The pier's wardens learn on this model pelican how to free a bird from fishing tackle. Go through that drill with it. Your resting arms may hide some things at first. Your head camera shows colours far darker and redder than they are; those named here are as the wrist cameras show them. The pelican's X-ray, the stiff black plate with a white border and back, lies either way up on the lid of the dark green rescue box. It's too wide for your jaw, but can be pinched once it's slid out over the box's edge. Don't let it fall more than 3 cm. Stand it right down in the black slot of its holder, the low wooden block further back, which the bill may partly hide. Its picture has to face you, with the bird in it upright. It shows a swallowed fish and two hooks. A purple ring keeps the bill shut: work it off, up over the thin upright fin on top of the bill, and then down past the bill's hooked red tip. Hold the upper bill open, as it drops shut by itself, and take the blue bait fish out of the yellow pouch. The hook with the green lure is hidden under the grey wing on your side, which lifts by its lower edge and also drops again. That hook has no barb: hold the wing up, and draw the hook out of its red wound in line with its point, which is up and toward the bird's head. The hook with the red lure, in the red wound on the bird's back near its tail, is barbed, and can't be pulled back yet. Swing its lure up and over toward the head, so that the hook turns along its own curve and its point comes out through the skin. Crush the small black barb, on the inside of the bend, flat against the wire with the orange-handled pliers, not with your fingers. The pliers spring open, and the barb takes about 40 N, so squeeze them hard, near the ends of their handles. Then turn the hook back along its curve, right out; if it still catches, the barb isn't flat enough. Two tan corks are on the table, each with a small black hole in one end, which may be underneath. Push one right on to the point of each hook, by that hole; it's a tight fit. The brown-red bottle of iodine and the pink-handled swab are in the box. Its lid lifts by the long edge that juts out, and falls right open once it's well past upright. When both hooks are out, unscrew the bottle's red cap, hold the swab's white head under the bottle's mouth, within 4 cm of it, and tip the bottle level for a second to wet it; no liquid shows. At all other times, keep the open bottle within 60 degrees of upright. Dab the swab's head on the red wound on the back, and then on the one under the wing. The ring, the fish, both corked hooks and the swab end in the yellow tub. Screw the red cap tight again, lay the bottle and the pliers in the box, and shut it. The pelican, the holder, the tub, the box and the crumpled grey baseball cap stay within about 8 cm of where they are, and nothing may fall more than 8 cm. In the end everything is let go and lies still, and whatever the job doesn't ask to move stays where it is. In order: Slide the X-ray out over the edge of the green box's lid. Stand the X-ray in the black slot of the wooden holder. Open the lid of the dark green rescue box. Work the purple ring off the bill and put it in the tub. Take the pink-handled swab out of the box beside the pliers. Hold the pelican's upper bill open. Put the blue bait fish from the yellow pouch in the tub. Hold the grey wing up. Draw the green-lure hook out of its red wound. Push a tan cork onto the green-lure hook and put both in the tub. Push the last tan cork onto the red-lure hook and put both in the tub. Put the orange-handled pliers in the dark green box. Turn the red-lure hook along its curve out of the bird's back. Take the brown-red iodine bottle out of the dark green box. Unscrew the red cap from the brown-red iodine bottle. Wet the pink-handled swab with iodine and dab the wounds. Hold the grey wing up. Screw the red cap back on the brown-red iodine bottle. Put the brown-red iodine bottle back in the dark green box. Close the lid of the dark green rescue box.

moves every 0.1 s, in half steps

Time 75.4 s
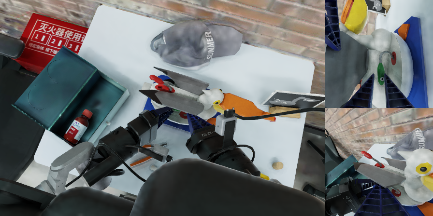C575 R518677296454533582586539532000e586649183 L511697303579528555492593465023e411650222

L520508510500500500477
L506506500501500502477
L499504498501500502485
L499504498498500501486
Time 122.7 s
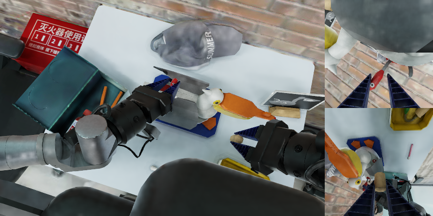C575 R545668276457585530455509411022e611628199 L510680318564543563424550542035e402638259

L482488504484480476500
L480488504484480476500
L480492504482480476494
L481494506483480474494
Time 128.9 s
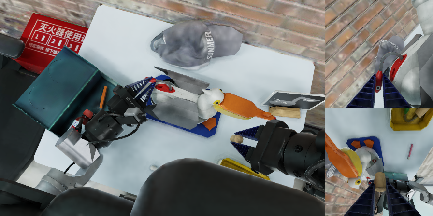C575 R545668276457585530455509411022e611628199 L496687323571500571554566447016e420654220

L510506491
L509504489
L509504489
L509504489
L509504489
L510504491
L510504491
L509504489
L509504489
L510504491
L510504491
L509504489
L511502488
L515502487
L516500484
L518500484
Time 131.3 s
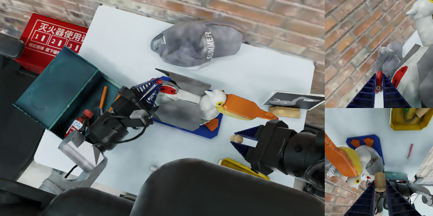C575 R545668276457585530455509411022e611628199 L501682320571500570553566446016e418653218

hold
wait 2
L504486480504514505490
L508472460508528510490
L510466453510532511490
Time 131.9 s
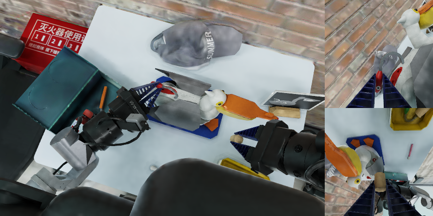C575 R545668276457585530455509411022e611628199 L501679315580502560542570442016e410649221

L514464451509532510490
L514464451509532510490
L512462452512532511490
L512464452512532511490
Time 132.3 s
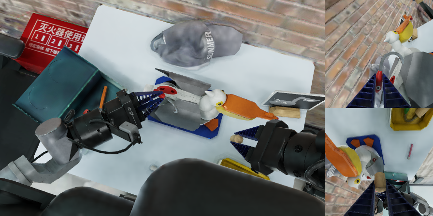C575 R545668276457585530455509411022e611628199 L503673306590505543525576440016e398641229

L512464452509534510490
L512464452509534510490
L512464452510532511490
L512464452509532510490
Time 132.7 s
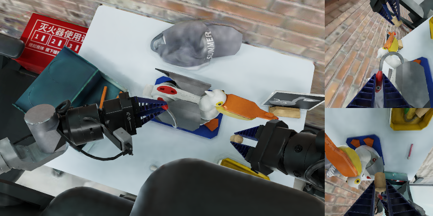C575 R545668276457585530455509411022e611628200 L505665295598511519502581442016e389630241

L512464452509532510490
R485482518498496501490 L507480470539524510490
R469464535496492499490 L505492490568516507490
R467460540497490499490 L500498500564508504490
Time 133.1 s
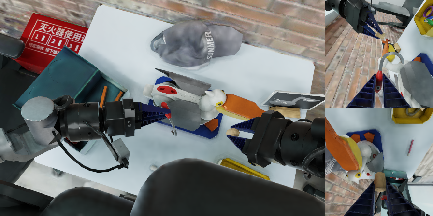C575 R542663280456586527459507409022e611627210 L506662290599514508488596474016e388626245

R461464536499492496490 L499498503564508504490
R452464534498494494490 L499498503571510504490
R454466532500492494490 L499498503564510504490
R452474533501492491490 L499500503564508504490
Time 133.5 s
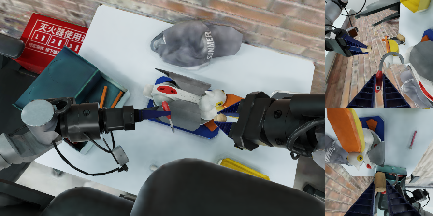C575 R533656287458588524463508407022e607624228 L507661290599514507484596525016e391632239

R445478533501494489490 L499500503573508506490
R446480528501494491490 L497500503564508504490
R445490531503494491490 L497498503564510504490
R441496532505494488490e458464571 L499500503571510506490
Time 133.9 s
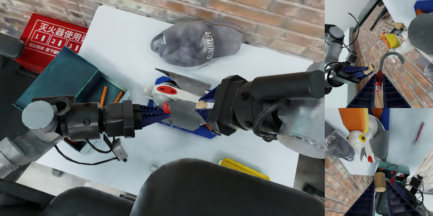C575 R521653293464590524468512406022e598621244 L506661290599514507485568571016e395638235

R444498527503494489490e462458563 L499500503565508506490
R450502527504496486490 L499498503558506504490e525524479
R453506524506498485490 L499498503554506504490e524524482
R461508517505496488490 L499500503545506502490
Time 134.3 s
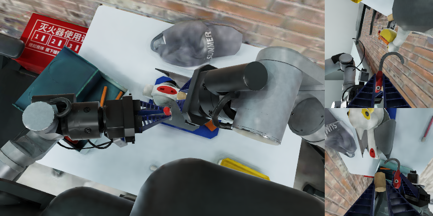C575 R511653299472592526472518406022e589615255 L507661290599514508488531594016e399642231

R470506512503498491490e474472530 L499500503535506503490
R477506512502500493490e480468523 L499498503528504503490
R488504508 L499498503515502501490
R489506506501498496490 L500498500539506502490
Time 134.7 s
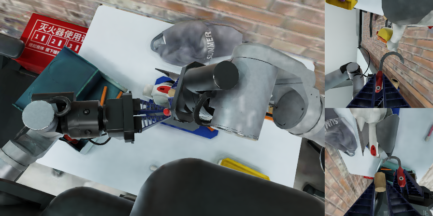C575 R507654301475593527473520406022e586611259 L506661290599514508490516598016e400643231

R487506506 L500498500563508505490
R487506504501500496490 L499498503560508504490
R493504504e495478510 L498498501536506501490
R497508503e504480505 L499500503511500501490
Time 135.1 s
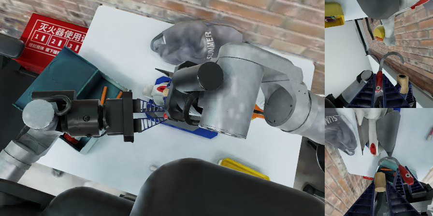C575 R504655301477593528474522406022e583609261 L506661290599514508496476597016e403646229

R506512504
R503516503
R503512501
R503506501
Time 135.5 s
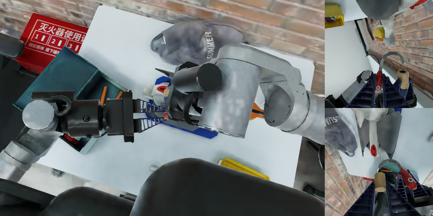C575 R505657302478593528474522406022e584609260 L506661290599514508495476597016e403646229

hold
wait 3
R503512501501500502490
R503520503499498504490
R503522501
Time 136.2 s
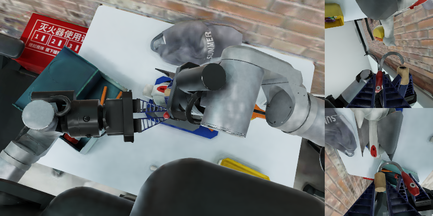C575 R505660303476593528475522406022e585610259 L506661290599514508495475597016e403646229

R503518503
R503518501494502502490
R503518501488502502490
R503510501490502501490
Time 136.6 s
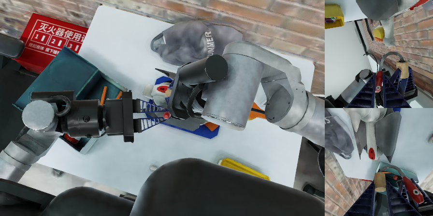C575 R505663303475594524474517405022e585612259 L506662290599514508495476597016e403646229

R503506501484504501490
R503506501474504504490
R503508501470504504490
R503508501470504504490
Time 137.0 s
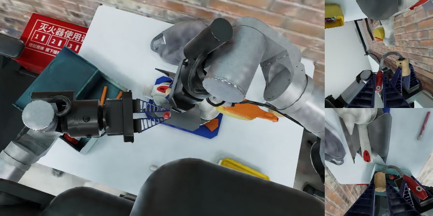C575 R505664303472596509472501404022e582611261 L506662290599514508495476597016e403646229

R504512501484504501490
R504516501
R501512497
R503506497
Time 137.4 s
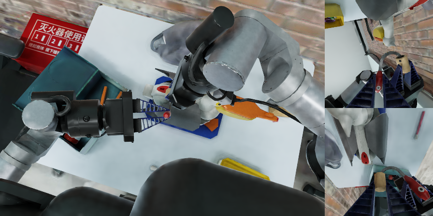C575 R505666304471596503470494405022e580611261 L506661290599514509495476597015e403646229

R503506497
R503506497
R503506497
R503506497
R504504499
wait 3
L500500500500500500515
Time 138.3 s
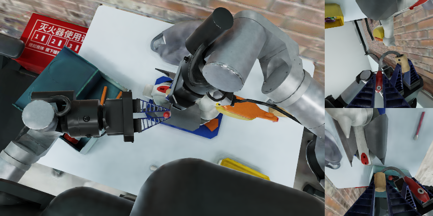C575 R506666303472596503470494405022e580612261 L506661290599514508495475597016e403646229

L500500500500500500515
L500500500498500501511
R496496501
R496496501
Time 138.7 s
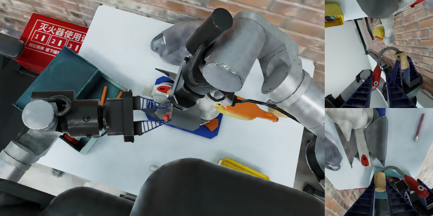C575 R506667303472596503470494405022e580612261 L507661290599514508495476597029e403645229

R496496501 L499504503
R496496501 L499504503
L499504503
L498504501
L468500498
L440494496
L441498498
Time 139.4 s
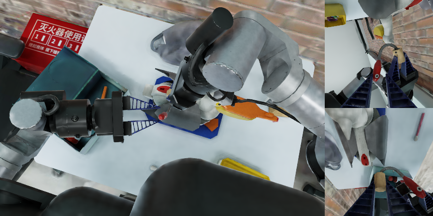C575 R506666303472596503470494405022e582612260 L499660290599514508495476597029e401643228

R522504482504494507490 L463508497504508507500
R546510466507488515490 L477518495510516511500
R560516457507488516490 L480518498513518513500
R553514455509488516490 L480518498513518515500
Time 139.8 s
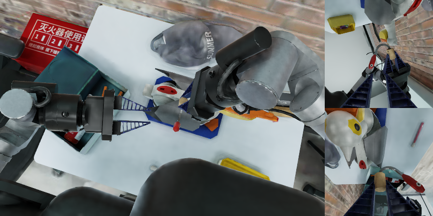C575 R513668298464593505477496403022e592616253 L495662289598520500506470595029e398641232

R552514454511488515490 L480518498513518515500
R550516454511488515490 L480518496511516513500
R550518454511490513490 L480520496511516513506
R550520452511490513490 L478520497513518515506
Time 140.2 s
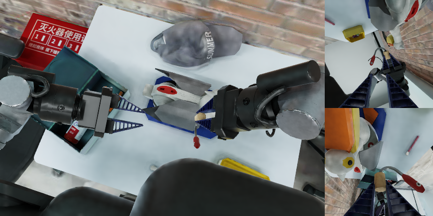C575 R525671288452587510488504401022e606620233 L490666288594531489523462590032e395638239

R549520450511490513490 L480518496511518513500
R547524451512492511490 L480518496511518513500
R545526450514492510490e527510401 L477520495511520515500
R544526448512492511490e519506403 L480520496511520513500
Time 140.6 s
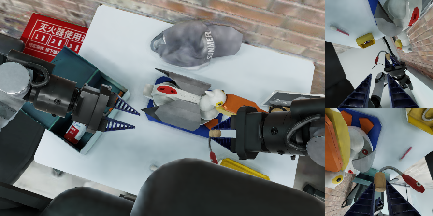C575 R535676279443581515495514401022e613621214 L485669287588542479539458582034e394634246

R542528448514494510490 L480520496511518513505
R543532450515494508490 L477520495511518513505
R540534447513494506490 L477518495513518513500
R538536448513494506490 L476518497511518513500
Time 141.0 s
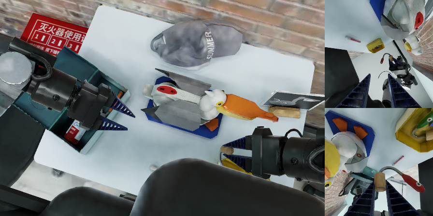C575 R542681270438576520499525403022e615620197 L482673287582551473552456573038e393632251

R538538448515494506490 L475518495511520513500
R538538450514496504490 L475520495511520513500
R537538446513498502490 L475520495511518513500
R535540445515496501490 L473520496511518513500
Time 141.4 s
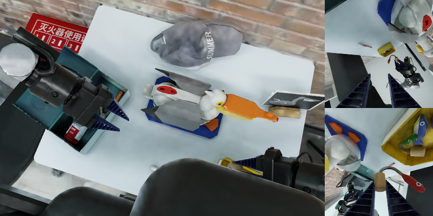C575 R550689259434570527504540408022e613618181 L476677286571562466567456560038e393629257

R533540445513496502490 L475518495510520511500
R531536446516498503490 L476518497510520511505
R529538442515498501490 L474518498511520513505
R528538443513498502490 L473518496511518513500
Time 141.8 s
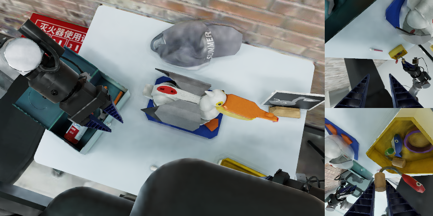C575 R556696248432565534507552415022e608619170 L471680286560571463578458546043e393626261

R515522468537470486490 L467522496513522515500
R506508487561444467490 L460524494516528518500
R497496499570434464490 L459524497516530518505
R495498497569434465490e482520489 L459524497514530518505
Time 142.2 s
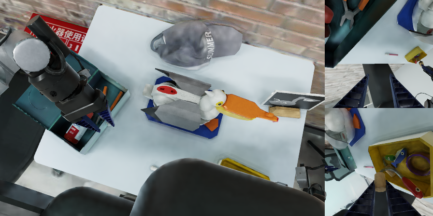C575 R558698245432565535550575457022e604621166 L462685286543582462590464524046e393623265

R497498499569434465490 L459524497514530518500
R497498499569434465490 L457524497516530518500
R497498497569436465490 L454524496514530518500e493468517
R495498497569436465490 L456522495514530517500e493466517
